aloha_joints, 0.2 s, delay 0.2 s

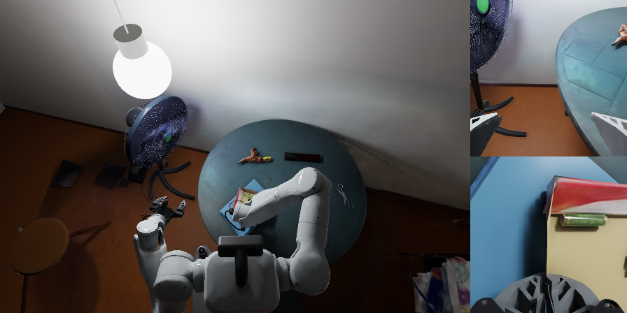R joints 7 -75 -43 -115 115 39 -45, 317 -40 46, 29 -3 -96, 91 -28 29, 2. L joints 118 -78 -122 -133 1 50 -47, 360 301 170, 78 -22 -59, -26 -97 1, 79. Camera -102 -4 1391, 49 1 -87, -2 -100 -3
[2.052, -1.353, -2.133, -2.319, 0.019, 0.868, -0.815, 1.00, 0.116, -1.313, -0.749, -2.014, 2.000, 0.687, -0.786, 0.03]

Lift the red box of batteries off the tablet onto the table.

[2.052, -1.353, -2.133, -2.319, 0.019, 0.868, -0.815, 1.00, 0.265, -1.155, -0.763, -2.122, 1.872, 0.759, -0.640, 0.00]
